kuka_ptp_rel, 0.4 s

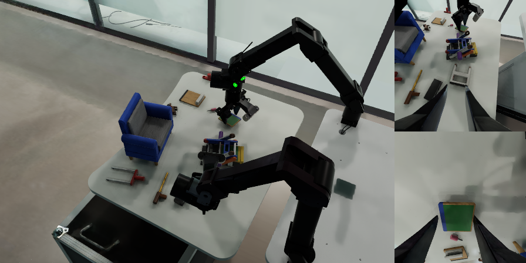R joints 18 132 93 -48 -3 -148, 409 -148 26, 1 5 -100, 21 98 5, 68. L joints 8 93 48 -32 49 74, 310 212 129, 23 -73 -64, -95 -30 0, 32. Camera 58 757 1024, 32 -58 -75, -88 -48 0

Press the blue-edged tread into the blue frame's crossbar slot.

R: PTP_REL {A1 -0.09, A2 -0.02, A3 -0.18, A4 0.41, A5 -0.17, A6 -0.50}
R: GRIP(18.0)
L: GRIP(33.1)
